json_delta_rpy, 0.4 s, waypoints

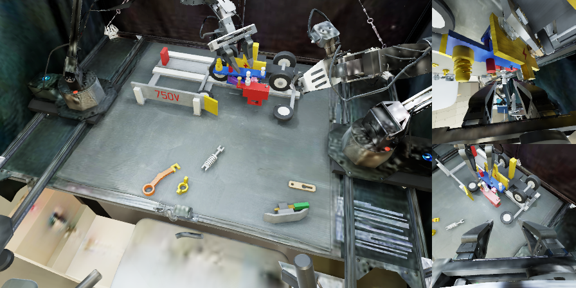R 54 -242 208, 50 50 -70, 71 -71 0, 58. L 127 -70 169, -43 -51 -74, 70 -71 9, 37. Camera -563 -161 708, 57 15 -81, 25 -97 -1

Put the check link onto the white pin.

{"right": {"position": {"x": -0.6, "y": -1.0, "z": 0.7}, "rotation": {"roll": 0.2, "pitch": 0.1, "yaw": 0.2}, "grip": 1.00}, "left": {"position": {"x": 7.1, "y": 7.3, "z": 30.6}, "rotation": {"roll": -2.5, "pitch": -0.3, "yaw": 0.3}}}
